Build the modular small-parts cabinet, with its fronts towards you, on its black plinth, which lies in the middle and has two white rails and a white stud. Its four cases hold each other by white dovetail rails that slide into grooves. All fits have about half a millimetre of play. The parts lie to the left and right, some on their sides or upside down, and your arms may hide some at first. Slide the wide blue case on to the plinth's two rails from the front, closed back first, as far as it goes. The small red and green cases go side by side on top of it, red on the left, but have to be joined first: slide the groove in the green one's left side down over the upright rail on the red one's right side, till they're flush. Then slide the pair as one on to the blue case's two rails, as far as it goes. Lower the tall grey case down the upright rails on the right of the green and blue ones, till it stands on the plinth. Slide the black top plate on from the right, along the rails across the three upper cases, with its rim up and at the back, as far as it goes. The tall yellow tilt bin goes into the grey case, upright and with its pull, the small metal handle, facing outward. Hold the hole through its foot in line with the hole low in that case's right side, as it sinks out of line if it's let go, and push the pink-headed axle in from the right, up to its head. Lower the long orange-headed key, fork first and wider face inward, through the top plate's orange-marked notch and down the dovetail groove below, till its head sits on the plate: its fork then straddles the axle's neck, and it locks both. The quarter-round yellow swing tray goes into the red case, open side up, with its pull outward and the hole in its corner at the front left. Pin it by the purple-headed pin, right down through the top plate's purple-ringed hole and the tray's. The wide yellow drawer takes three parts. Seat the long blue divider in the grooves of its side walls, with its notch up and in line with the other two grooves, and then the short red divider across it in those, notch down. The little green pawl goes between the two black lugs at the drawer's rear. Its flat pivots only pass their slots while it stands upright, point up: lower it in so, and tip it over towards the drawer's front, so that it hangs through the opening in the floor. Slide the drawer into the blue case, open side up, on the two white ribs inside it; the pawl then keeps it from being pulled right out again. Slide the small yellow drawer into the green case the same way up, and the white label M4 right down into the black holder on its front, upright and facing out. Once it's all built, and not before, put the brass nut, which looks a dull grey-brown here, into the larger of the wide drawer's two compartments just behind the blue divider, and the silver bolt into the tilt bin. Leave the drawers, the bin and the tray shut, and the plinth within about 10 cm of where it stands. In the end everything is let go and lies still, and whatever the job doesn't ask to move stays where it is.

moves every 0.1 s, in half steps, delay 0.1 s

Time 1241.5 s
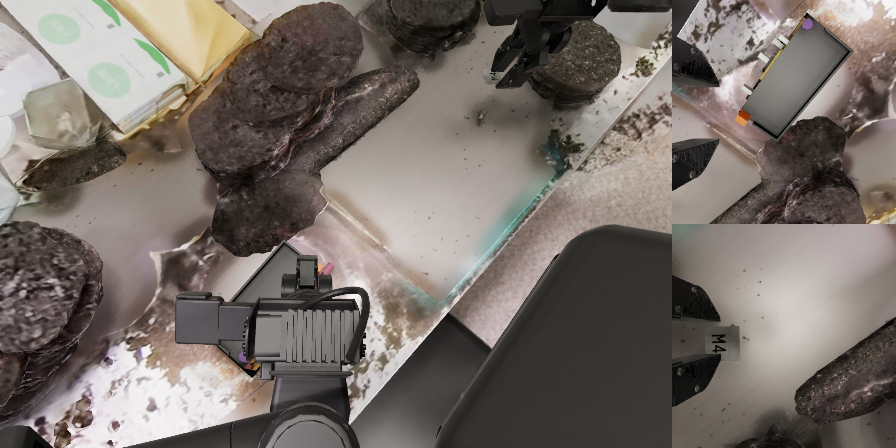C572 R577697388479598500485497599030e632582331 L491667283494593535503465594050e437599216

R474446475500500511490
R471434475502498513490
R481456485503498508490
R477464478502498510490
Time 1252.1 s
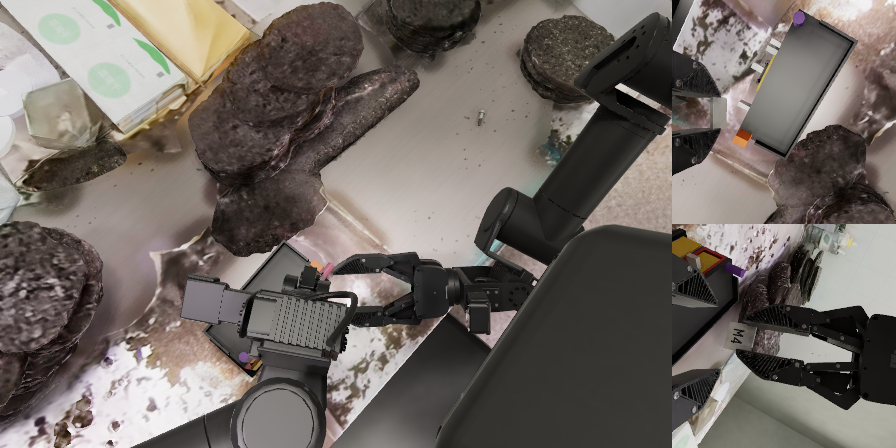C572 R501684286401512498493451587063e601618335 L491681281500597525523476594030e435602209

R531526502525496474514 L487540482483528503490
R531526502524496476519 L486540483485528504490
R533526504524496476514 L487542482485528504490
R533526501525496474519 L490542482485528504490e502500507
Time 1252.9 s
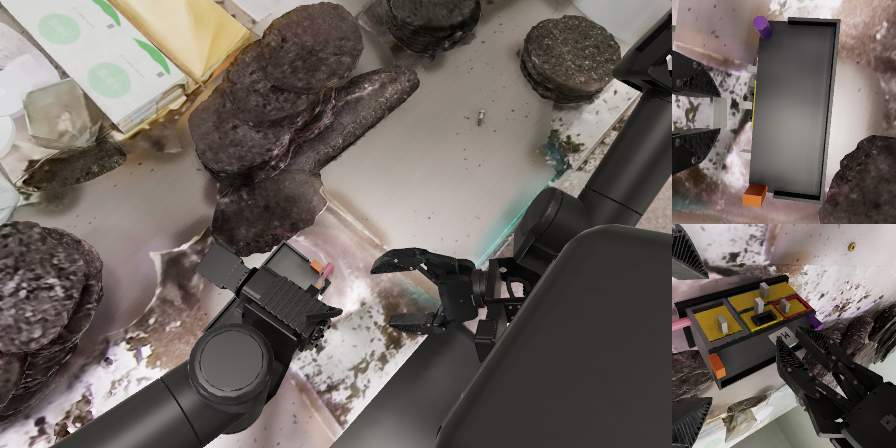C572 R514695287411546503467432565104e608610337 L487697274502600503559497580030e435599212

R511510500508498491500 L490520496494510503490
R504504501504500496500 L492516500
L492514506
L490514507
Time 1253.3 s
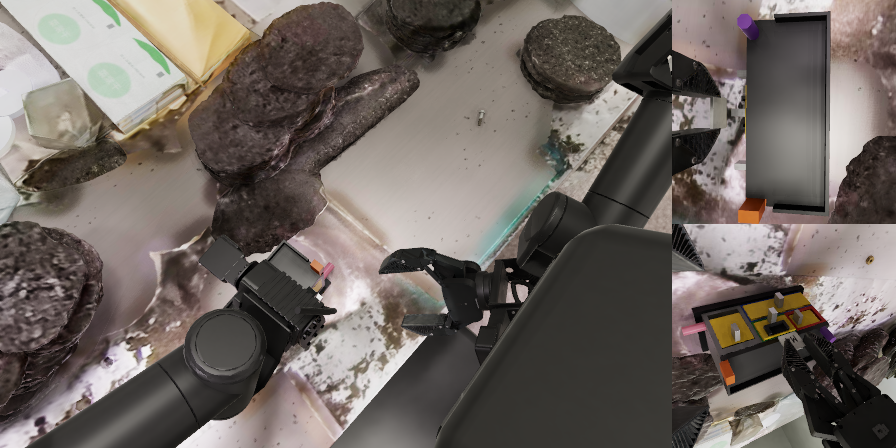C572 R516696287413549505464431563108e608610337 L485700274500600500563500578030e436599214

L493514504499502499490
L494514503
L493514504e504514499
L497510503e503514497
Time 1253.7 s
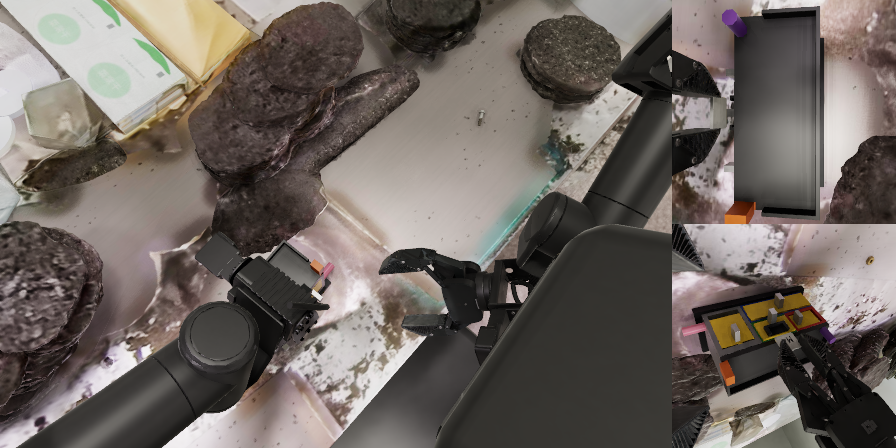C572 R516696287413549505464431563108e608611337 L484703275501600500564500577030e436600214

L499504501
hold
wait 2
L496502501
L494504503
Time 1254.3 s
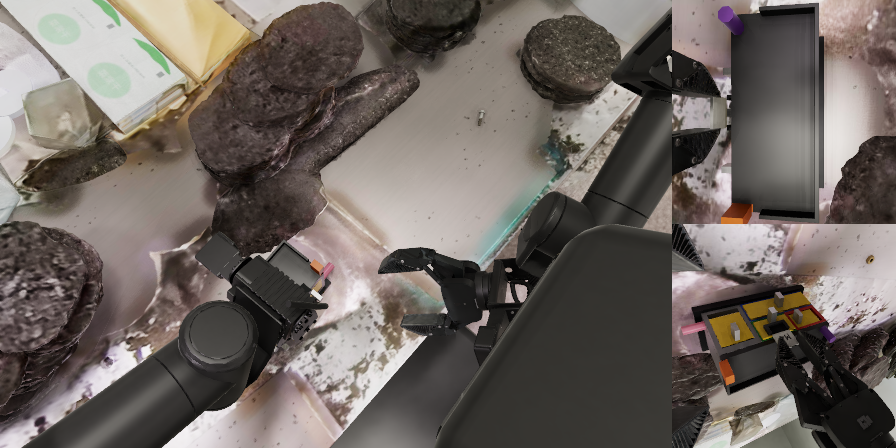C572 R516696287413549505464431563108e608611337 L483703275501600499564500577030e437601214

L497502503
hold
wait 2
L501500501501500501490
L503500503503498503490
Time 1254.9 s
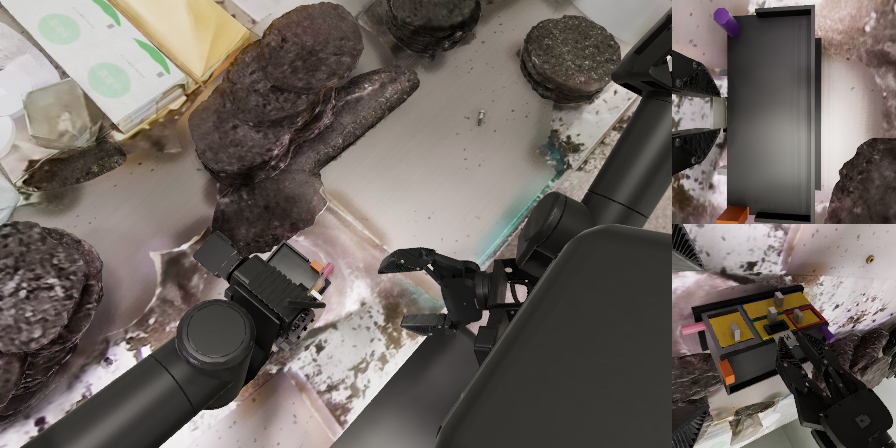C572 R516696287413549505464431563108e608610337 L482704276500600500563500577030e437601214

L504502499
L504504496
L503502497
hold
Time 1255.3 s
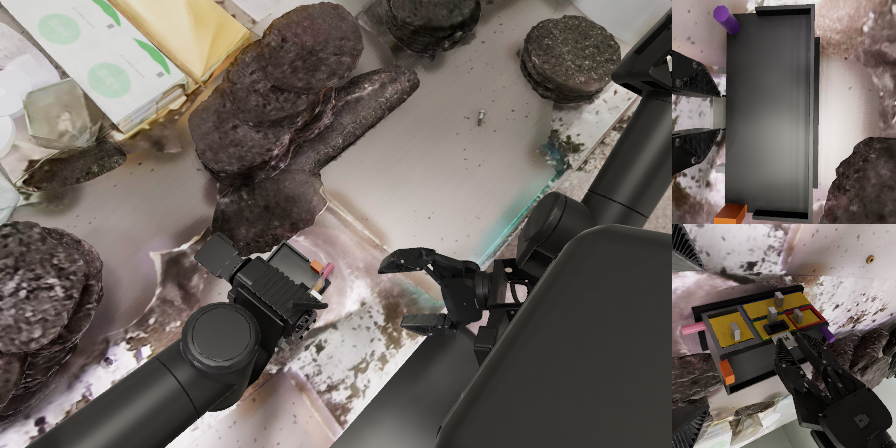C572 R516696287413549505464431563108e608610337 L483704276500600501563499578031e437601214

L501502499
L500504497
L500504497
L499504499
L500504497
L500504497
L499504499
L499504501
L500504500
L501504499
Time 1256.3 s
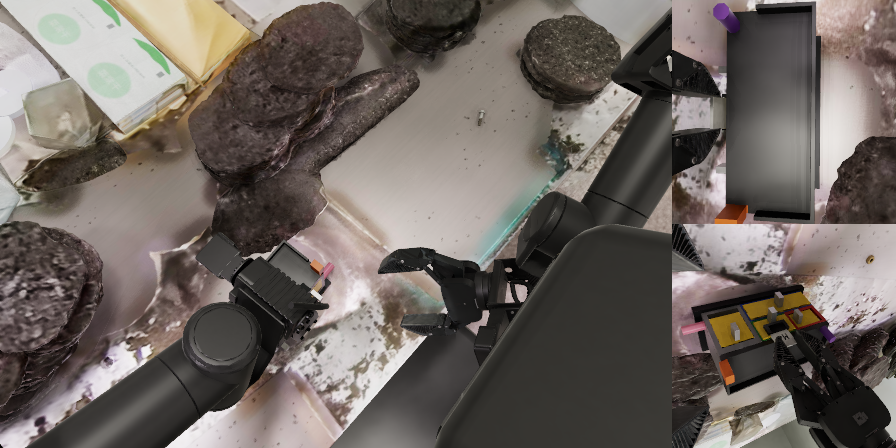C572 R516696287413549505464431563108e608610337 L483704276500600501563500578031e437602214

hold
L499504499
L499506499
L499510499
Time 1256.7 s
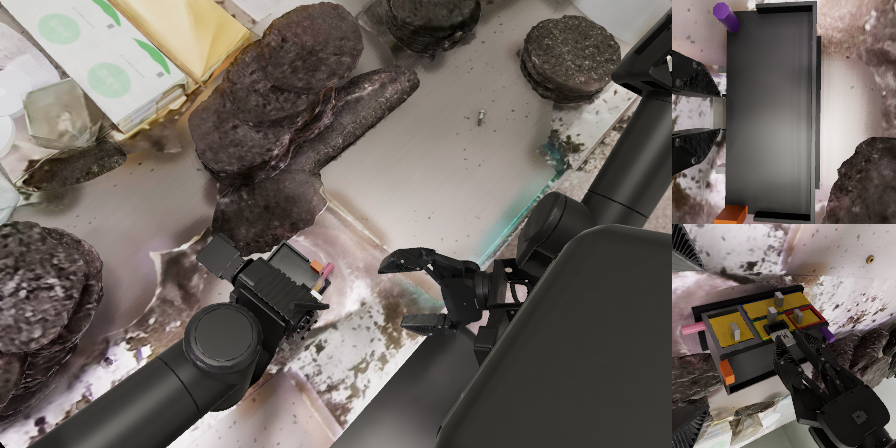C572 R516696287413549505464431563108e608610337 L483705276500600501563500578031e437602214

L499508499
hold
hold
hold
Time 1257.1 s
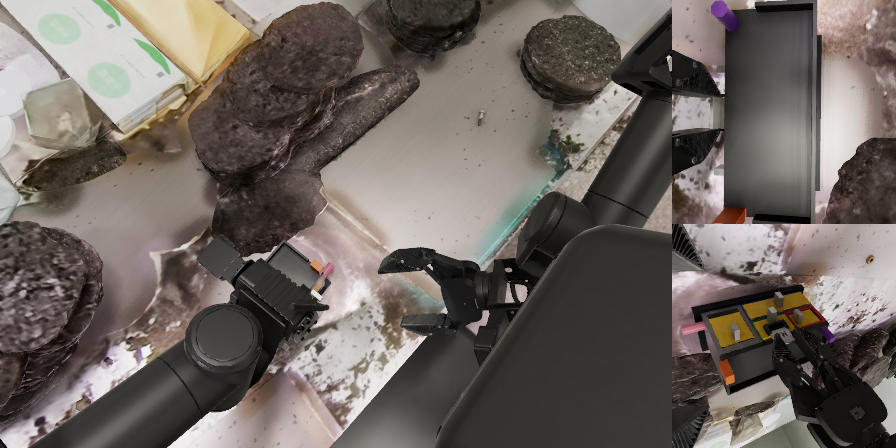C572 R516696287413549505464431563108e608610337 L483706276500600501563500578031e437603215

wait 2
L500506500499500501508
L500512500
L500510500
L500508500
L500508500
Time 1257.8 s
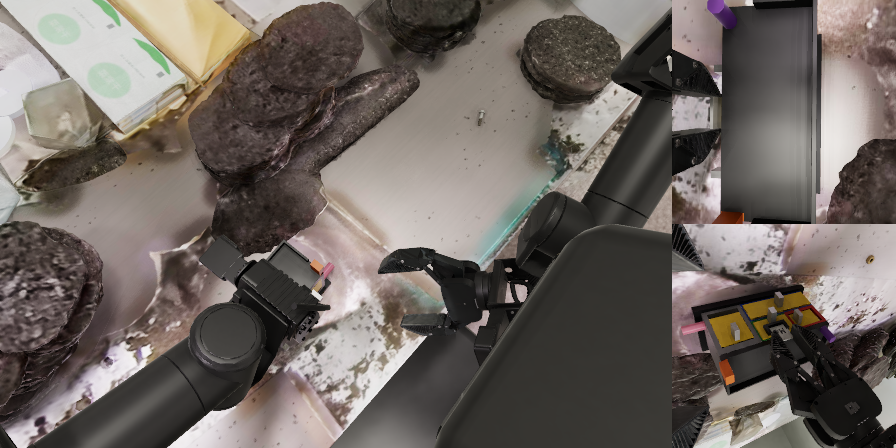C572 R516696287413549505464431563108e608610337 L483708276499600500563500578031e438603215

L500506500
hold
hold
hold
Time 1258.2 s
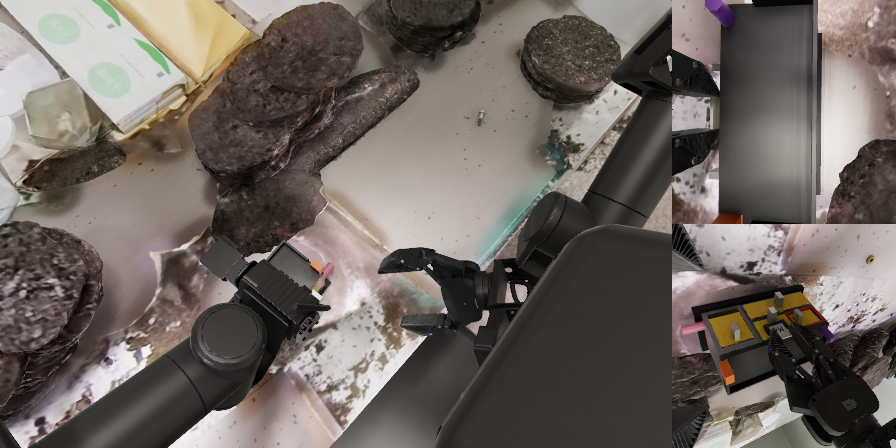C572 R516696287413549505464431563108e608610337 L483709276499600500563501578031e438604216

L500500500500500500514
L500500500500500500509
L500500500500500500506
hold
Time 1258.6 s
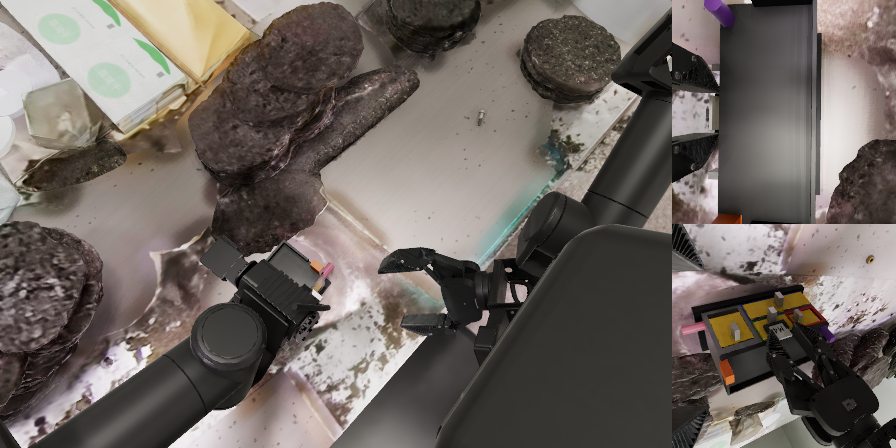C572 R516696287413549505464431563108e608610337 L483709276499600500563501578040e438603215

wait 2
L500490500
L500480500
L500458500500500500510
L500440503501500499510
L500458506503500500508
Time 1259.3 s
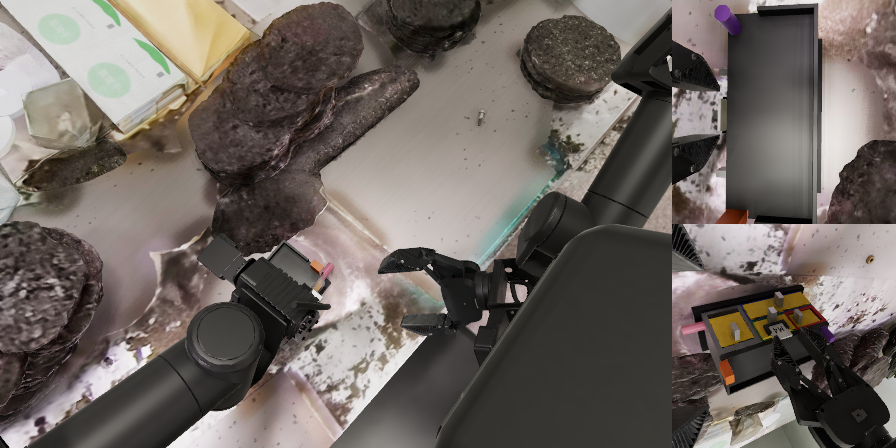C572 R516696287413549505464431563108e608610337 L483702275499600500563501578047e437601215

L499484504
L501496499
hold
hold
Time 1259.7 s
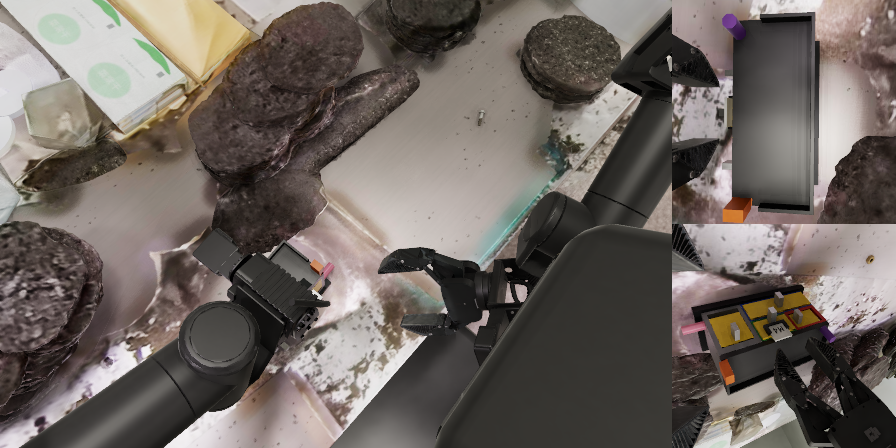C572 R516696287413549505464431563108e608611337 L483700276499600501563500578050e436599213

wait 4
R499502496497502500474 L484494476500500500510
R497506492496506499474 L467488451500500500510
R497506492496506499479 L470490457499500499508
R498504490496504499465 L472492457
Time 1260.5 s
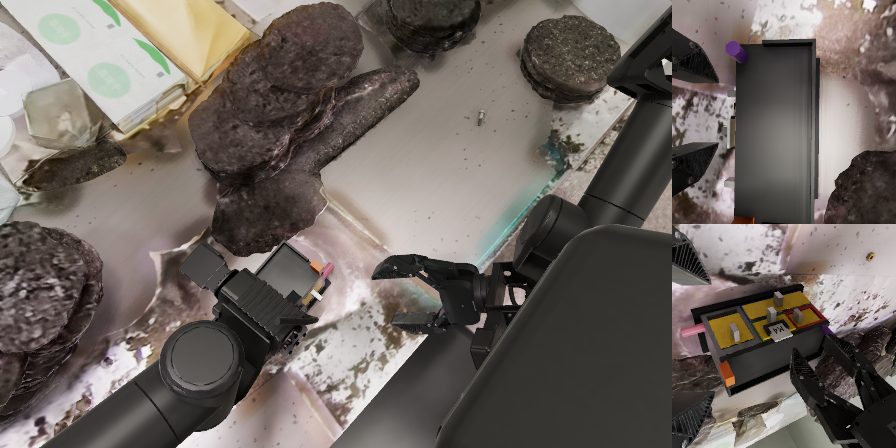C572 R515697286414550506465432565084e607612337 L478698269499600500563500578059e434597205

R498504493496504499473 L467492448
R497504492494506500480 L461494437
R499502496497504500493 L477496461e496498449
R500506494496504499473 L477498461e499500446
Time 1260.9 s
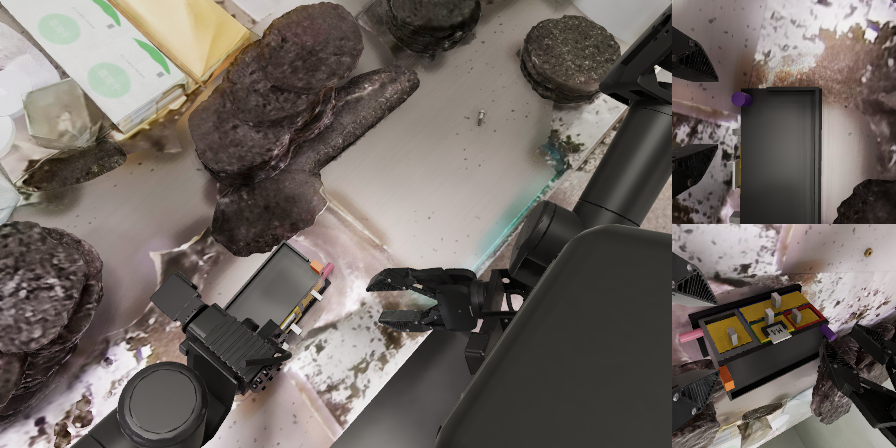C572 R514698285414550507467434568058e606614336 L471697259499600500563501578060e432594193

R500506494496506499474 L471498450
R497506492494506500481 L461498440
R500506494496504499493 L475500459
R497510489491510497500 L474500461
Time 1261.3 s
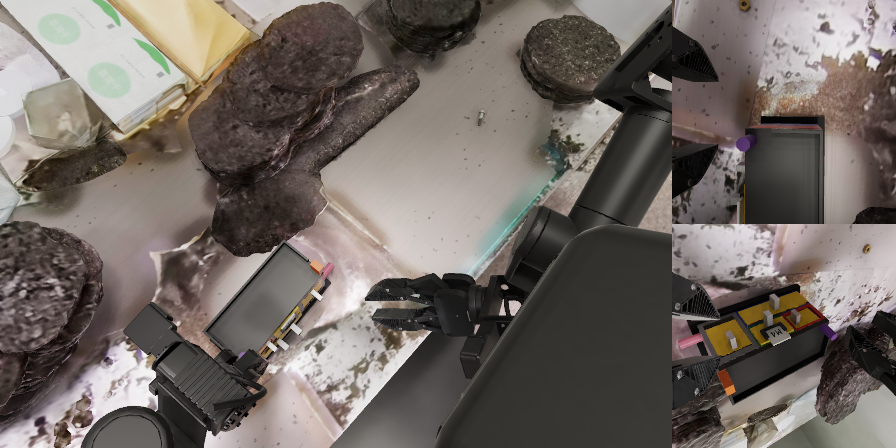C572 R514699284415552509469437571033e605617335 L465696250499600500563500578060e432592181

R493514482486516497500 L469500448
R488516475484518496500 L459502438
R493510485490512499500 L477502461
R490510485490512499500 L475502462
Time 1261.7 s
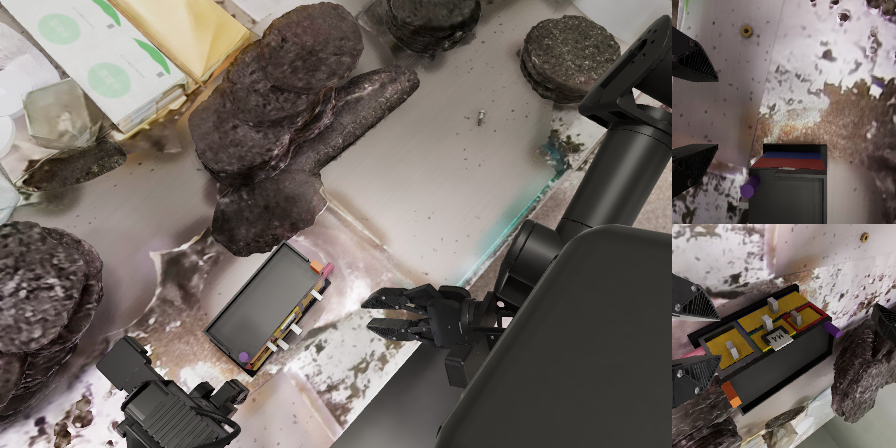C572 R512701280417554513476445580033e602622332 L459696240499600500563500578060e434590170

R491516483487518496500 L467504448
R485514478484520499500 L458506437
R493510485489512500500 L471504461
R493512487490512499500 L473508462
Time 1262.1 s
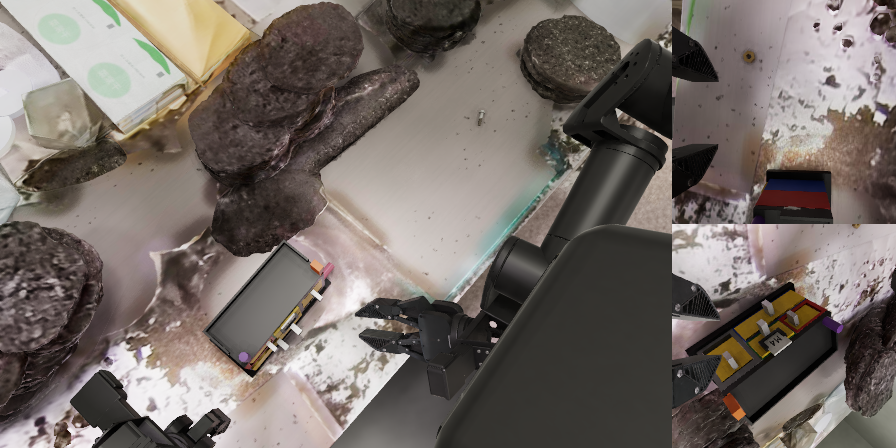C572 R510703277419557517485452586033e600628329 L452697231499600500563500578060e438588160

R488516486489518497500 L467514451
R483516480484520499500 L458518437
R488512486490512499500 L474512461
R490512490492514500500 L474516461
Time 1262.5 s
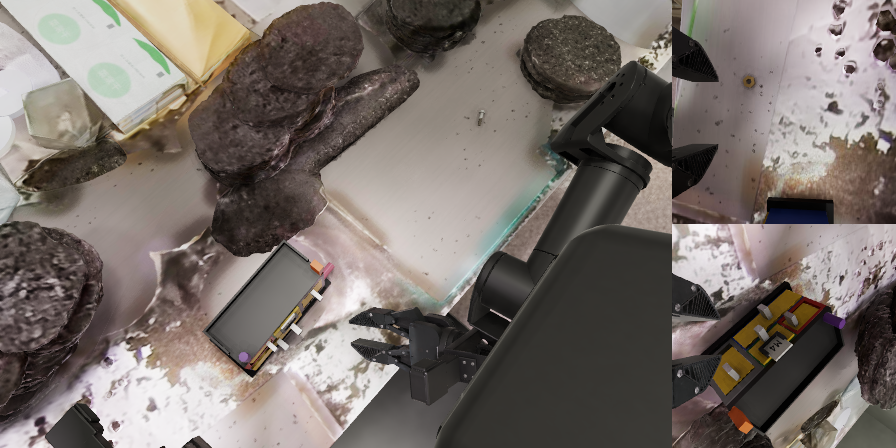C572 R507706274422560521494460591033e597633325 L446699221499600500563500578060e442588153

R487516487487520499500 L468524452
R484518482484522499500 L459530438
R489510489492514500500 L477518461
R484516488489518500500 L494508483
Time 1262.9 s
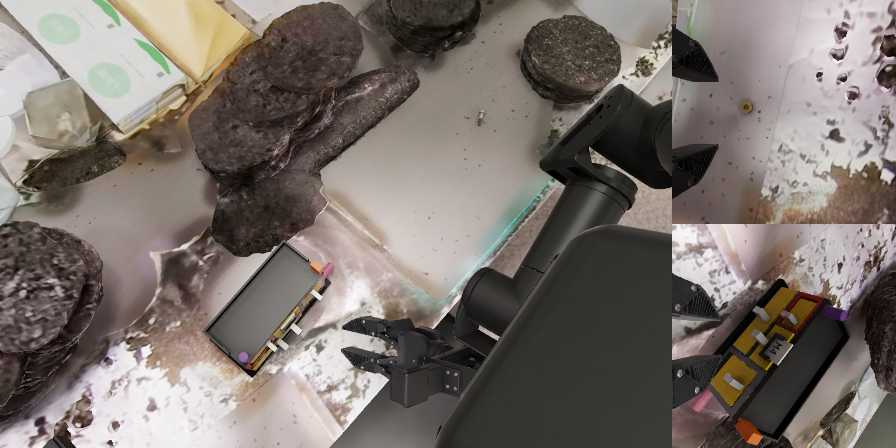C572 R504708272425562526505467594033e595638319 L439703213499600500563500578060e444588149

R474524483482528499500 L503502497
R467526476480534500500 L503502497
R467526479482534502500 L503502497
R466528481480534503500 L503502497
